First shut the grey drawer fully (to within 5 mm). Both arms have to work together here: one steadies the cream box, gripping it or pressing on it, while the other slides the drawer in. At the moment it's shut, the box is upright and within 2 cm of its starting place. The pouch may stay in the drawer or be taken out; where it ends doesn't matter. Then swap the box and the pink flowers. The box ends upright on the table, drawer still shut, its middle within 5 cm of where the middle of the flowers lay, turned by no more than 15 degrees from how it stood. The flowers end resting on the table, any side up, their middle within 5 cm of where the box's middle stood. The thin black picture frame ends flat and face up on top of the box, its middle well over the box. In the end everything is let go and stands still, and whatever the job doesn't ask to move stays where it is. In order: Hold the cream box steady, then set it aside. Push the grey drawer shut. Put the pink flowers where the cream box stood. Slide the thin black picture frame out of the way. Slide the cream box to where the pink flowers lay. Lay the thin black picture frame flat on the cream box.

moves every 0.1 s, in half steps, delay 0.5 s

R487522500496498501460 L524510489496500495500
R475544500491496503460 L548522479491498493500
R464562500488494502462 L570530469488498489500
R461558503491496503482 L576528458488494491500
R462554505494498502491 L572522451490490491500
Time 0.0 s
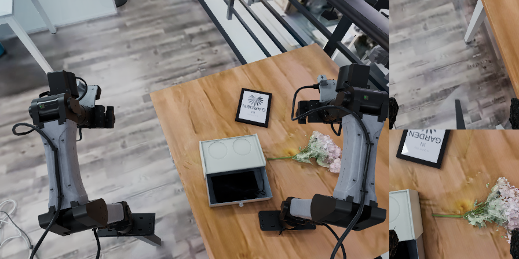C559 R593663354503586550600501493094 L423665355504589546600497498094

R477532506 L549514459492488494500
R477532506499500498500 L545516461490486495500
R473536507499500498500 L550522457488484496500
R464550506497498497500 L564528448486486496500
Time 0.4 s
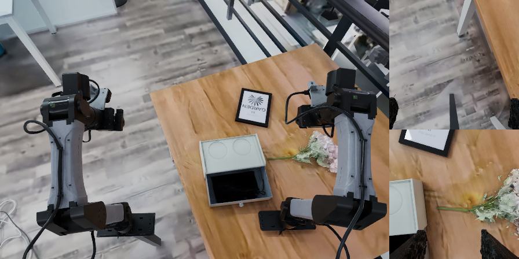C559 R589672353498591542600503498043 L432669353509591541600493494094

R474538505 L543518455489486498500
R475538507499502496500 L540516456489484500500
R474542509497502497500 L543520453488484502500
R467558508492500496500 L557526444486486503500
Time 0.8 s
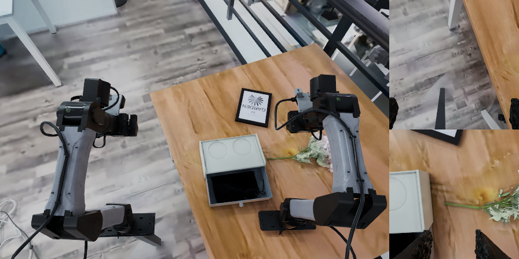C559 R582681353496593535600504502038 L445673348513592536599488495094

R475548509494502496500 L538520452489486504500
R477550508494502496500 L531518455491482503500
R475554509494502494500 L535522454489482506500
R468564507492500494500 L549528447488484508500
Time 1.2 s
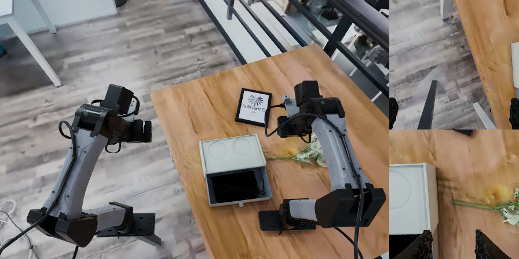C559 R577689352495595531600504505038 L456676343514594531599486497094

R477552508494500494500 L534522458490486508500
R484540508496502495500 L532526463491482510500
R488530508498504494500 L535528462491482512500
R487534507498502494500 L550532455492484513500
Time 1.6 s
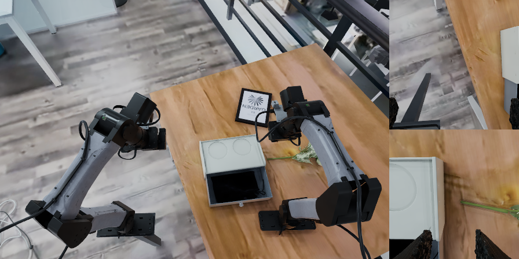C559 R572697352495596526600503507038 L465679338515595528599485498094

R492530503496502495500 L532528465494486513500
R499518503498504494500 L530526470496484512500
R503508503 L536524470498484511500
R503504503 L551528463498486511500
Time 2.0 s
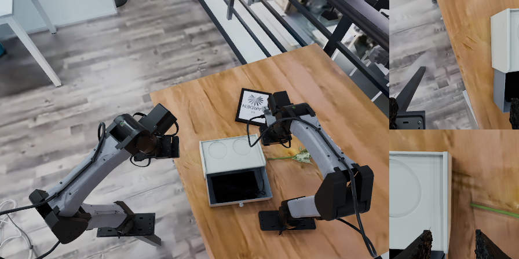C559 R567705352496598521600502510038 L476682330514596525599485501094

R504504501 L539520471500488511500
R504506501 L541514477503486508500
R504506499 L550510478506486504500
R504504499 L566512470506488504500
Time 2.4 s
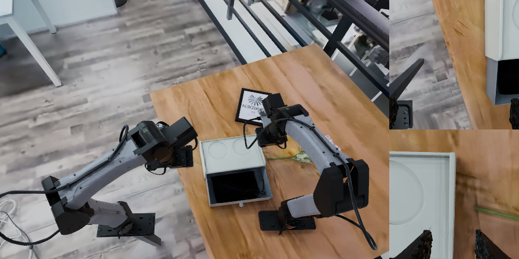C559 R566708353497598520600501510038 L485686324510597521599489503094

R504502499 L552508479508490504500
L553510481508488504500
L555510481510488503500
L567516472510490505500
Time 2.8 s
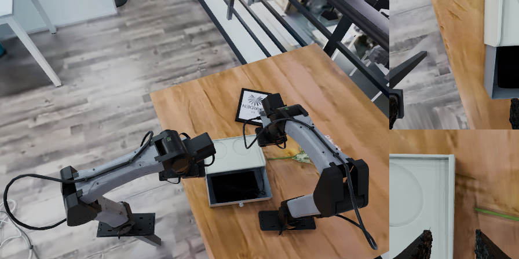C559 R566708353498598520600500509038 L492691318505598518600494505094

L552512479510492503500
L550514480510490503500
L552514479511490502500
L567520472512492504500
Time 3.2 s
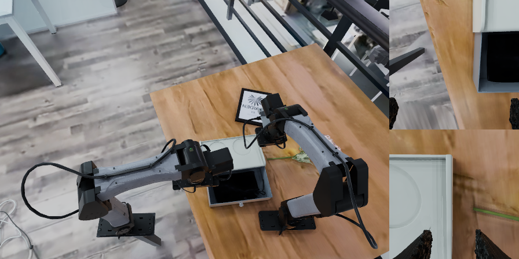C559 R566708353499598520600499508038 L503696312502598518600497507094

L551518478512494504500
L548520479512492504500
L550518478514492504500
L562524472516494503500
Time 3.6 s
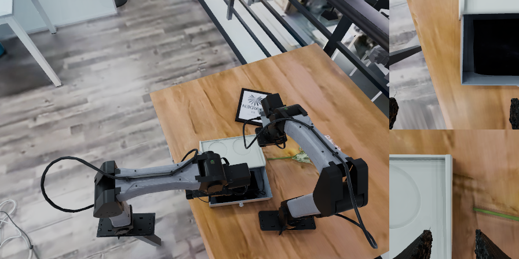C559 R566709353499598520600499508038 L512700306500598519600498508094

L546522480514494504500
L540524482515494505500
L540520486516494503500
L543520485516494503500
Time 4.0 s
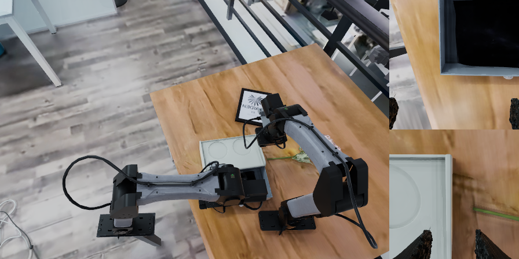C559 R566709353499598520600499508038 L521704301499598521600499509094

L534522482515496505500
L524516489515496505500
L516510497515496505500
L509506501513496506500
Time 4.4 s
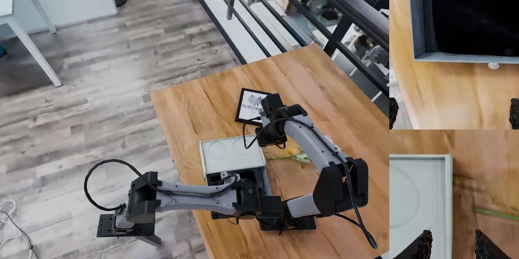C559 R566709353499598520600499508038 L530710296498597525600499510094

L504506501513498506500
L500506500512498509500
L500506500512498509500
L503506501512498509500
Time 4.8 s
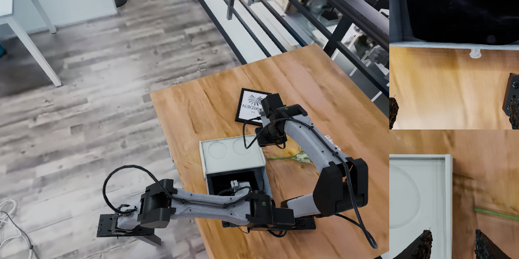C559 R566709353499598520600499508038 L538714291500596528599497511094

L498508501512500509500
L491506503512500511500
L487502507510500511500
L486500509510498509500
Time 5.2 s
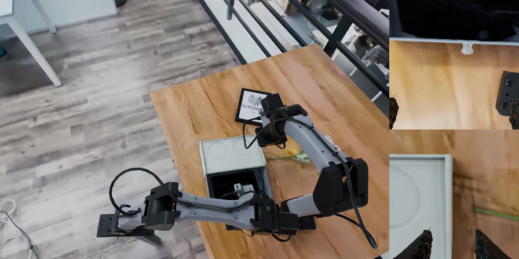C559 R566709353499598520600499508038 L541715290501596529599495511094

L484498510510498509500
L482500510510498511500
L482500510510500511500
L482500509508500512500
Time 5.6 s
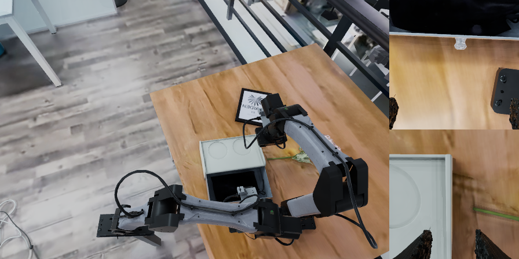C559 R566709353499598520600499508038 L543716289501595530599495511094

L481500507506500511500
L486498503503500508500
L492498501
L496498499
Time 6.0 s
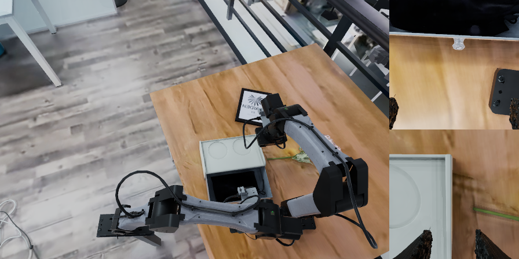C559 R566709353499598520600499508038 L543716289501595532599495512094

hold
hold
hold
hold
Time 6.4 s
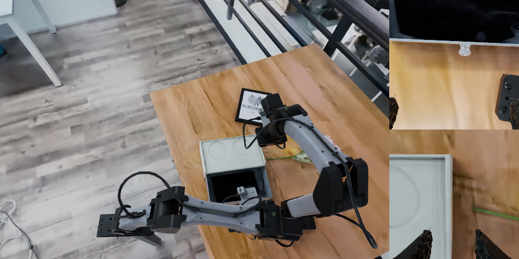C559 R566709353499598520600499508038 L541716290498594534599498512094

R497520497 L501520502
R496538495 L499538503
R494550496501498502500 L496558508
R489544506505498502500 L501566510
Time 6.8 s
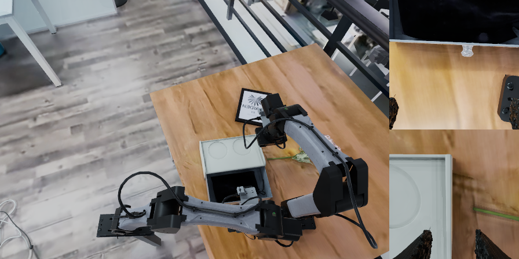C559 R566709353499598520600499508038 L541716290497594535599499511094

R487526517510498503500 L512548511499498490500
R488516519510498503500 L519536512498500488500
R488510521510500503500 L520532514498500488500
R491510518508500504500 L515532518499500490500
R493508515508500504500 L513528519499500490500
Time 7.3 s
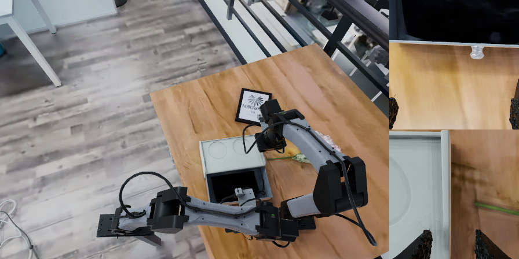C559 R567715349500599516600498508038 L538722290492593535599504511094

R492504513505500502500 L511524519499500492500
R492504513505500502500 L512520517499502492500
R492504513505500502500 L511520519499502492500
R492504513505500502500 L509522520500502494500
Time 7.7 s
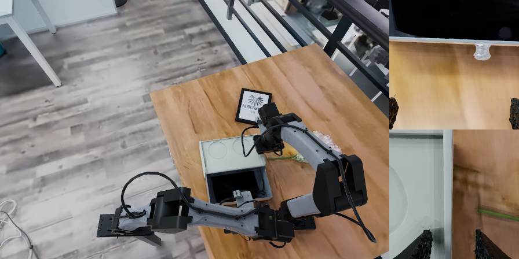C559 R566718350500599517600498509038 L538728291493594535599503512094

R494504513505500502500 L509520520500502494500
R494504513505500502500 L510514518500502494500
R494504513505500502500 L509512514500502494500
R492504513505500502500 L507510513500502494500
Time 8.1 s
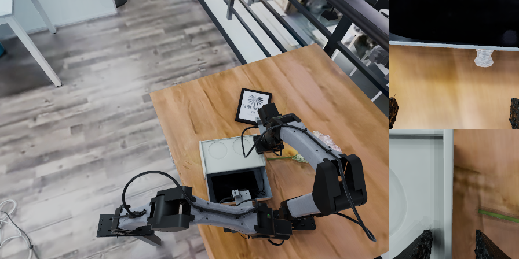C559 R566719350500599517600498509038 L538731292494594535599502513094

R492504513505500502500 L506510511
R494504513505500502500 L506508511
R494504513505500502500 L508504512500502494500
R492504513505500502500 L508502510
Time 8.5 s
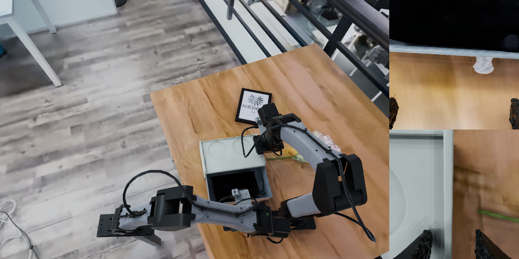C559 R566719350500599517600498509038 L538732293495594534599501513094

R492504513505500502500 L506496506
R494504513505500502500 L505492502
R494504513505500502500 L504490499
R494504513505500502500 L502488499
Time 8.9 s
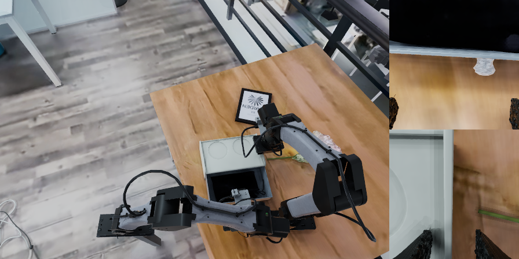C559 R566719350500599517600498509038 L538734293495594535599501513094

R492504513505500502500 L502488499
R494504513505500502500 L502490499
R494504513505500502500 L500490500
R494504513505500502500 L500490500
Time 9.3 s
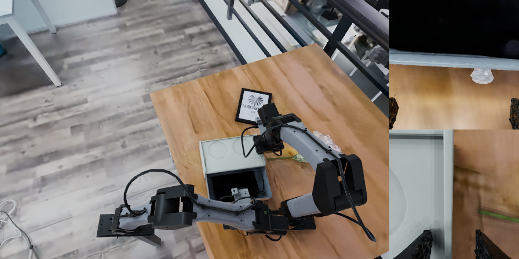C559 R566719350500599517600498509038 L539735295496594535599500512094

R492504513505500502500 L500494500
R492504513505500502500
R494504513505500502500
R494504513505500502500
R492504513505500502500
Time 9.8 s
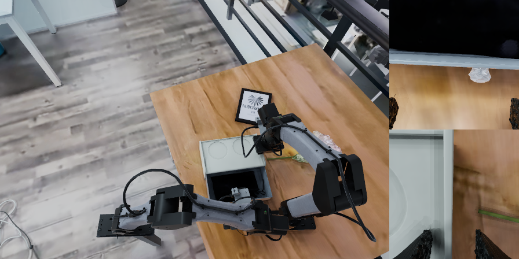C559 R566719350500599517600498509038 L539734295497594534599499512094

R494504513505500502500
R494504513505500502500
R492504513505500502461
R492504513505500502461
R498504511504500501484
R499504509
R499504509
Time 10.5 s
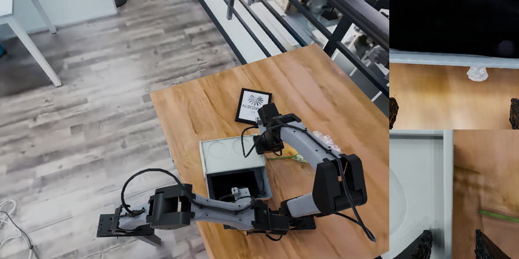C559 R566719350500599517600498509038 L539733295498594534599498512094

R499504509
R499504509 L496502512
R499504509 L494502525
R499502509 L491502539
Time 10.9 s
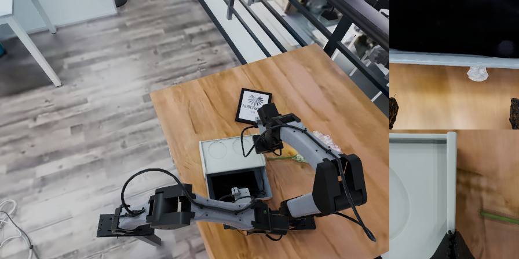C559 R566719350499598518600499509003 L539733295498594534599498512094

R499502509 L493500547
R499504509 L500494549
R499504509 L504488547500506494500
R498504507 L504486558500504494500
R498504507 L502488571502500493500
R498502505 L499490581502498493500
R499504503 L498490584502498493500
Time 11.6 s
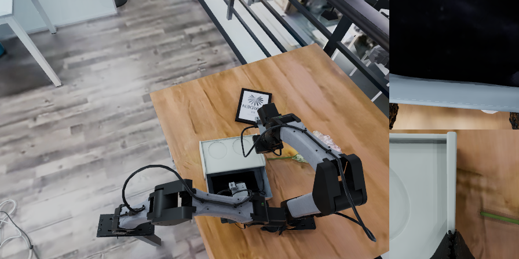C559 R566719351499598518600499509003 L536736301494594534599502513094

L499488581502500493500
R499504498 L501488576504500494500
R501504496 L503488556504502492500
R500504494 L505490549504502492500
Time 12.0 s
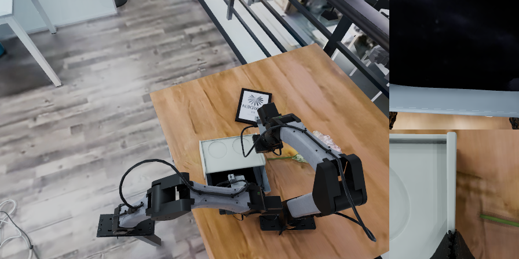C559 R566719352499598520600499509003 L536735309494594533599502511094

R501504491 L506488547504500492500
R501504491 L506488542506500492500
R501504491 L506488542506498492500
R502504489 L507488538506498492500
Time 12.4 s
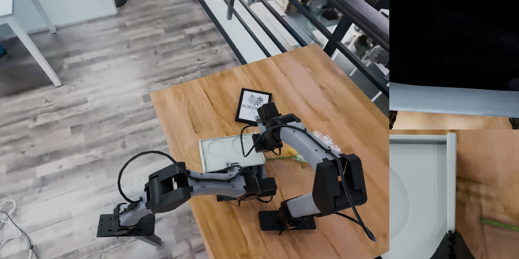C559 R565719353499598521600499509003 L534735318494595532599502512094

R502504489 L507488538506498492500
R502504489 L508488533506496492500
R502504489 L508488533506496492500
R502504489 L508488535506496492500
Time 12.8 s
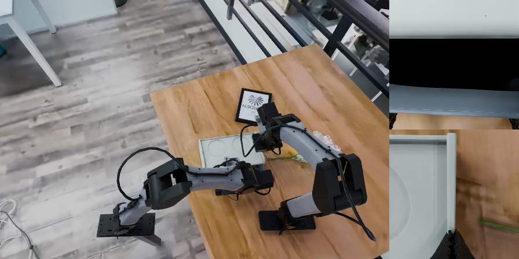C559 R565719353499598522600499509003 L533735322495595532599502510094

R502504489 L507488538506496492500
R500504489 L508488535506496492500
R501504491 L509488531506496494500
R501504491 L511488524506498494500
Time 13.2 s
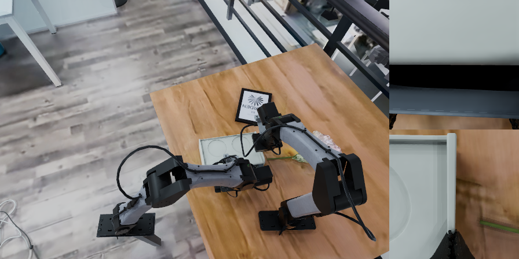C559 R565719353499598522600499509003 L533735325495595532600502510094

R501502491 L512488521506498494500
R501502491 L512488521506496492500
R501502491 L512488521506496492500
R501504491 L512488521506496492500
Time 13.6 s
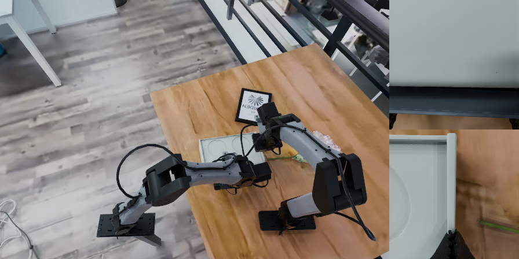C559 R565719353499598522600499509003 L533735327495595531599502510094

R501502491 L511488519506496492500
R502502493 L511490519506496494500
R502502493 L509490518506496494500
R502502493 L508490512504498494500
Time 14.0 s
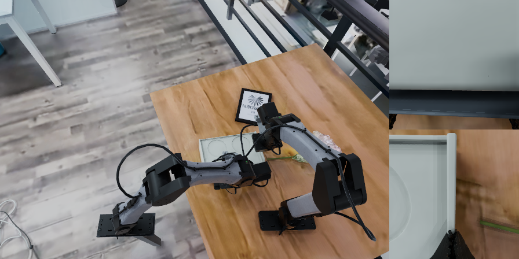C559 R565719353499598522600499509003 L532735327495595531600503509094

R501502491 L509492497
R501502491 L510492492
R501502491 L508494493
R501502491 L508494493
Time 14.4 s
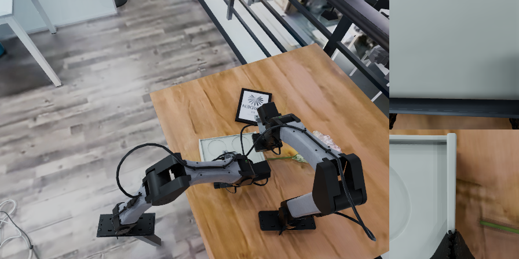C559 R565719353499598522600499509003 L532735330495594532599502510094

R501502491 L508494493
R501502491 L506496492
R502502493 L501502491
R502502493 L499504492
R502502493 L497506492
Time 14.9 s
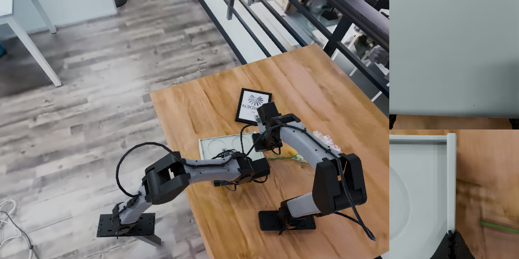C559 R565719353499598522600499509003 L533734331496594534599500511094

R502502493 L497504492
R502502493 L498504494
R502502493 L498504494
R502502493 L499504496
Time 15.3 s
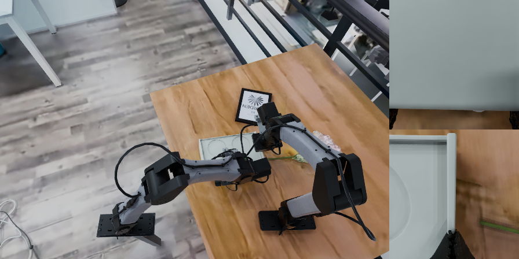C559 R565719353499598522600499509003 L534733331497594535599498511094

R502502493 L499504496
R502502493 L498504494
R502502493 L498504494
R502502493 L501498472
R502502493 L504492450
R501482497 L477468436494502502500
R501460502 L448442431492504503500
R498446505 L413438446489504506500
R497434510 L390452458489504512500
R495424515 L385476462487504517500
R495428521510498503497 L406502469488504519500
R478430546517498505497 L406504474488506519500
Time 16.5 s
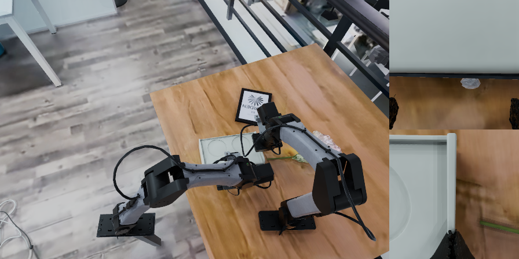C559 R565719353499598522600499509003 L536730326501593536599495510094

R461432571520498508497 L402500480487510517500
R450428592522498509497 L387492481487512517500
R454434586526498512497 L408492486488510515500
R452434591528502513497 L409494488491512516500
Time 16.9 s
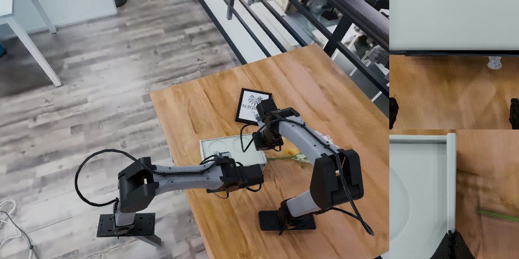C559 R566716351502599513600497508003 L526717321506594535599490508094

R445432598529504515497 L403500490490512519500
R436430614531504515497 L386500489490514519500
R444432600531506517497 L407502490490512519500
R444432600531506517497 L408500492491514516500
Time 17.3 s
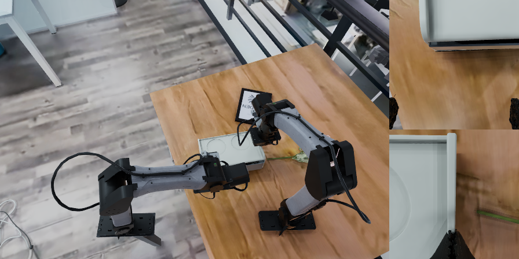C559 R563714357504599510599494512003 L513712319508594533599489507094

R440432602531506517497 L408502497490514519500
R433430615532506518497 L390502501490516519500
R441432597530506519497 L411504495490514519500
R442434599530506519497 L414504496491516518500
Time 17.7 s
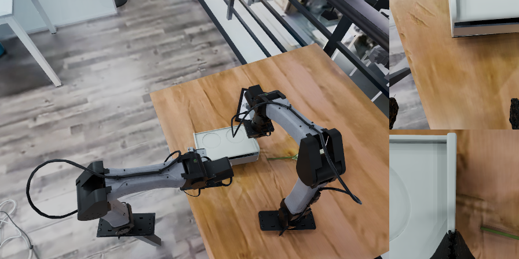C559 R558713366505599510599494512003 L502707320510594532599488504094

R442432599529506517497 L413506501490518519500
R433432611529506517497 L399504508490518519500
R442434595529506517497 L420508501489518517500
R443438592529506517497 L426508501489522517500
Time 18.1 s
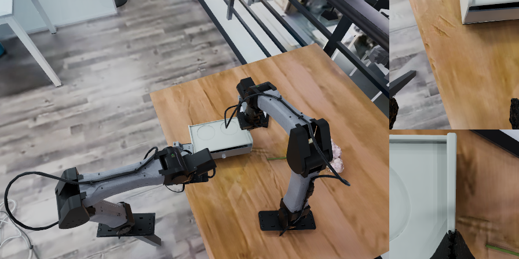C559 R553713374505599511599493512003 L493703323511594533599487502094

R444438598529506517497 L426510507489522517500
R437440611529506517497 L416506515491522516500
R445442596529508517497 L434510504490522514500
R452446585528508518497 L443510507489526512500
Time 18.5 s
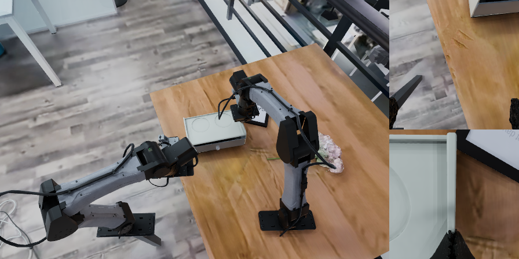C559 R548714383505599512599494512003 L482698327512593535599487500094

R457446577525506517497 L444510516489526512500
R452452585524506515497 L436502529493524511500
R458454574524506515497 L457502517494524506500
R471458550522508514497 L466494525498528505500
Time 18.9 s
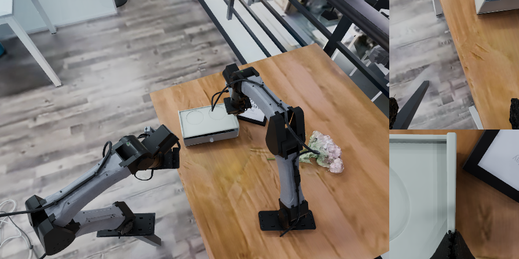C559 R541715394504599514599495512003 L470694333511592537599489498094

R483458529519508510497 L470486534501528504500
R487460524518506509497 L465482544503526503500
R487464524518506509497 L475486543503526501500
R488470521515506507497 L487494541503526501500
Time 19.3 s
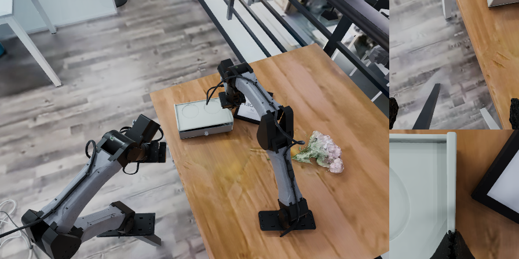C559 R536717403501599517599497512003 L457694338507593537600494495094

R490470520517504507497 L494498538502524499500
R490474520515504505497 L499498539502520499500
R492478520515504505497 L501496538504518499500
R491480518513504506497 L504498535503516497500
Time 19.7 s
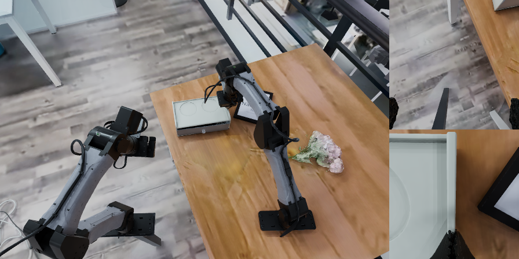C559 R535718403500599516599498511003 L450690342507592539599497489094

R493486515512504504497 L507502527502514495500
R495490515510504503497 L512504523501512496500
R495496510508504504497 L516504522501510496500
R496502508507504502497 L516504520501510496500
